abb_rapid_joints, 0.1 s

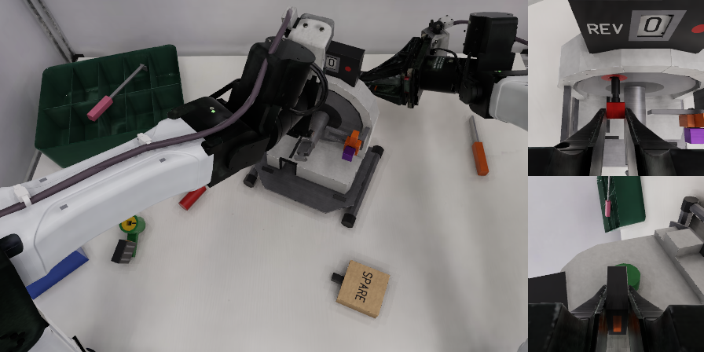R joints 2 122 86 5 -60 62, 490 -123 180, 40 88 -26, -10 -24 -97, 16. L joints -44 103 83 -11 -18 -10, 406 -14 219, 81 -35 -48, -39 -92 0, 15. Camera -3 6 703, 50 7 -86, 4 -100 -5
T_ROB_R: MoveAbsJ [2.4,122.1,85.7,4.9,-59.7,62.4], vmax, fine, tool0;
T_ROB_R: g_MoveTo 15.9;
T_ROB_L: MoveAbsJ [-43.5,102.6,82.7,-11.0,-17.8,-9.8], vmax, fine, tool0;
T_ROB_L: g_MoveTo 15.3;

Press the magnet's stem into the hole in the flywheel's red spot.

T_ROB_R: g_MoveTo 3.8;
T_ROB_L: MoveAbsJ [-43.1,103.6,83.9,-11.3,-17.1,-9.5], vmax, fine, tool0;
T_ROB_L: g_MoveTo 0.0;
